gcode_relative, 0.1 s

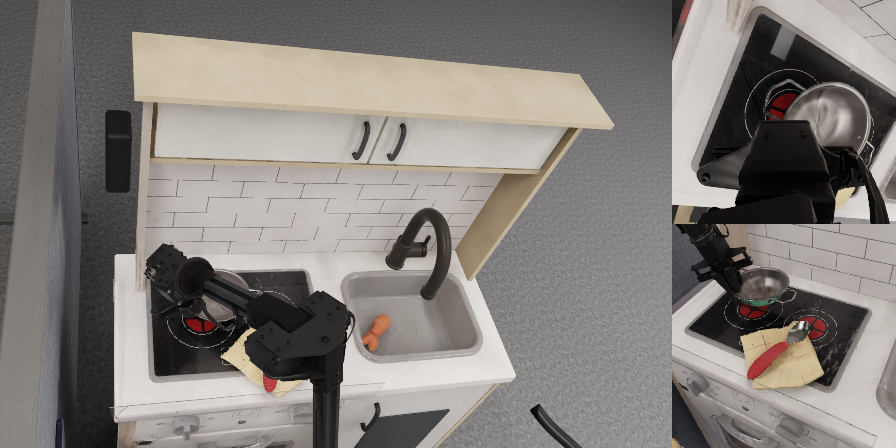R 319 140 61, 16 -30 -94, 43 -84 34, 6. Camera -203 242 891, 61 -32 -73, -19 -95 26

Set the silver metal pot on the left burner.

G91 G1 X-0.7 Y2.0 Z-9.6 A0.0 B0.0 C0.0 S0.0
